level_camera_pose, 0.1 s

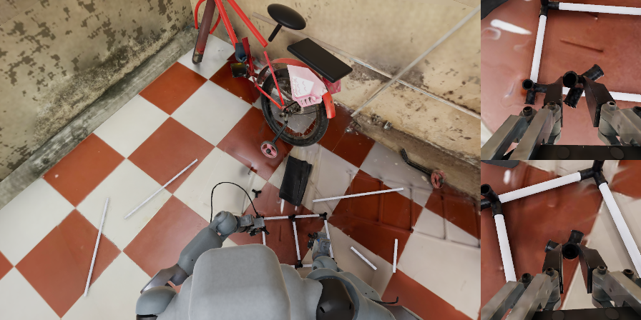R 347 1436 247, 11 82 56, 98 0 -20, 17. L 88 1393 287, 60 79 10, 16 0 -99, 21. Camera 1492, -2 90 43, 100 2 0
R587859312511582556598500480017 L522848322560579510516500401021

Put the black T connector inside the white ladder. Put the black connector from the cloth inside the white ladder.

R587864311511582556598500480000 L534847311561579502503500400000
